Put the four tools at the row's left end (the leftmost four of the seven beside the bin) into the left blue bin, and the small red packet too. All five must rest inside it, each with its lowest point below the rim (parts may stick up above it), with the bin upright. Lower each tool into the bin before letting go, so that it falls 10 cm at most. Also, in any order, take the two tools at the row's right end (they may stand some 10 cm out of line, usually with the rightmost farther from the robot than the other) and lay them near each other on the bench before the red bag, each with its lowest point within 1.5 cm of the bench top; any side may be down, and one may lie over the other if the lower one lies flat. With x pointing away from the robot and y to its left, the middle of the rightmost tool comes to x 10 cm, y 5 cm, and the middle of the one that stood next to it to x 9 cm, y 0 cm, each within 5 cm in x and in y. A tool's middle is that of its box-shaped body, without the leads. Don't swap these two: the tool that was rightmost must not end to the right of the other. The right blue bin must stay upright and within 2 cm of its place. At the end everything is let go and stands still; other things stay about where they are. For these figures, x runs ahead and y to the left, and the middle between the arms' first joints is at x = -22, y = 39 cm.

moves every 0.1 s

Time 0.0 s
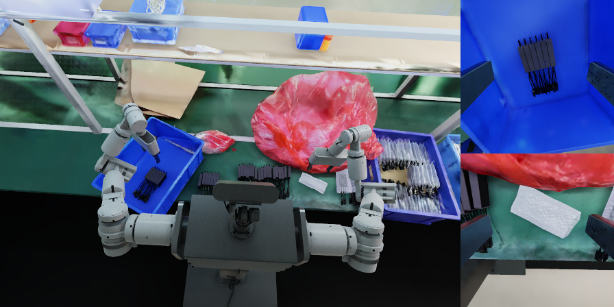C560 R617786391499600504600501496094e645749343 L405767397500600495574497433094e371730365

L511500501500505500500
L523499503501510500500
L541499504501519501500e516484515
L556499505501526501500e525478520
L560499505501528501500
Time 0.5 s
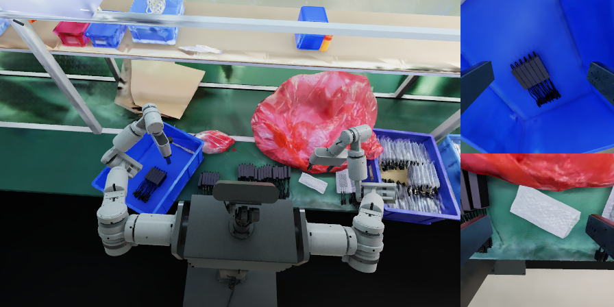C560 R617786391499600504600501495094e645749343 L424768399497600496548498412094e381725371

L561500503501528501500
L563500501501528501500
L563500500502528501500e550490512
L558500499502525500500
L551501498501523501500
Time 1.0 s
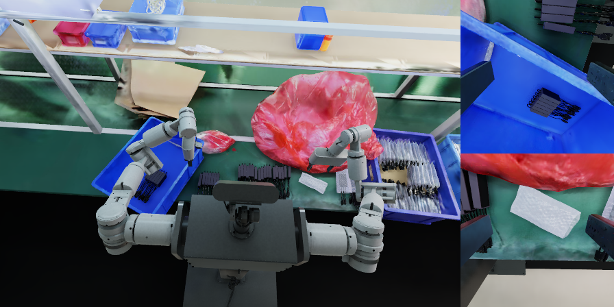C560 R617786391499600504600501495094e645749343 L455769398494600499498499400094e405722378

L537500499501516501500
L524499499501510500500e528508497
L512499500500505500500e518510497
L505499499
L501498500
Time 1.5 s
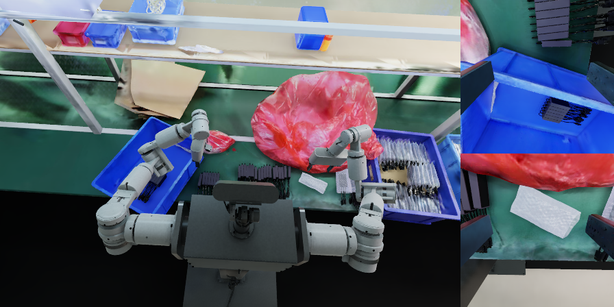C560 R617786391499600504600501495094e645749343 L464770398493600500484499401094e416722378

L502498501
L502499501
L501498500
L501499500
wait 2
L501507497501500503500
L501515493501499506500
L503530487502499511500
L504542482502499516500e534527487
L504546479502499518500e540531482
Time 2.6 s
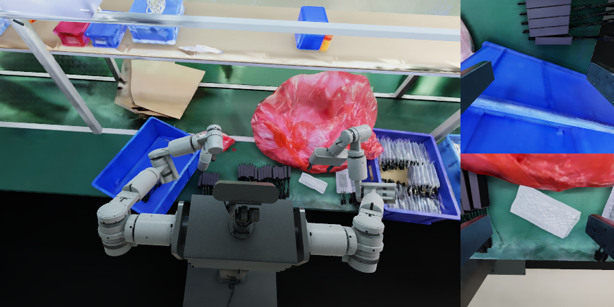C560 R617786391499600504600501495094e645749343 L465784392473596504487500401094e426731373

L504548479503499519500
L498543487502500512500
L493538492500500504500
L491526497
L493515499
